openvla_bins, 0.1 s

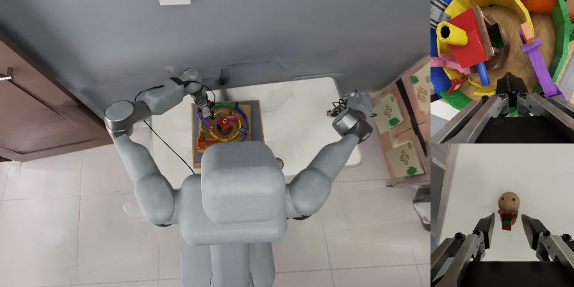R 690 -184 1412, 1 3 100, -75 66 -2, 43. L -12 -135 1272, 31 44 85, -91 39 13, 0. Camera 1316, 0 -31 -95

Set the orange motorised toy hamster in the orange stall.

128 128 130 128 128 128 99 128 128 128 128 128 128 0
